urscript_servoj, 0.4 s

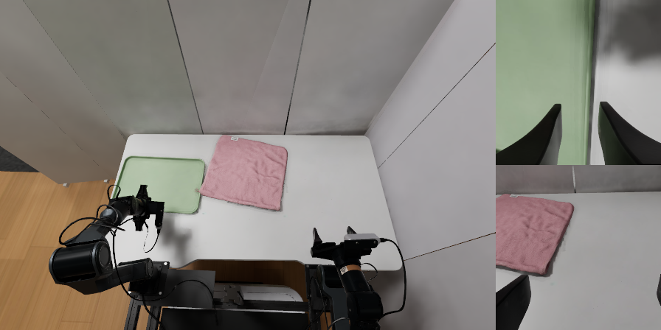R joints 1 -1 -26 3 60 -2, 112 -292 259, 88 8 -47, 7 -100 -3, 100. L joints 12 79 -27 0 23 101, 236 348 81, 31 5 -95, -95 2 -31, 29. Camera -95 -45 1032, 49 1 -87, 2 -100 0
servoj([0.0214, -0.0143, -0.4623, 0.0524, 1.0551, -0.0303]) # right
rq_move(0) # right
servoj([0.2049, 1.3721, -0.4629, 0.0019, 0.4055, 1.7586]) # left
rq_move(182) # left

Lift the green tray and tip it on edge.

servoj([0.2200, 1.4407, -0.4612, 0.0152, 0.3680, 1.7981]) # left
rq_move(184) # left
